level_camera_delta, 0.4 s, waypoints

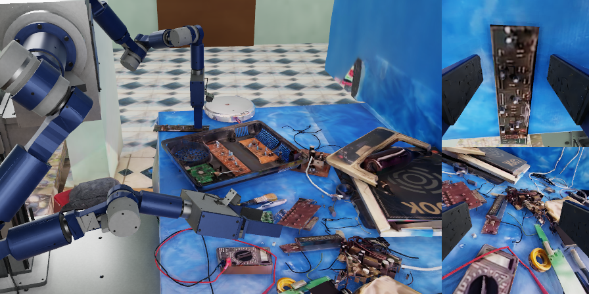R 98 586 740, 91 34 21, 32 -29 -90, 86. L -72 666 1405, 0 100 1, 1 1 -100, 61. Camera 704, 0 48 88, 100 -1 0

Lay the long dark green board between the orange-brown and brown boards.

L499525498500501501494
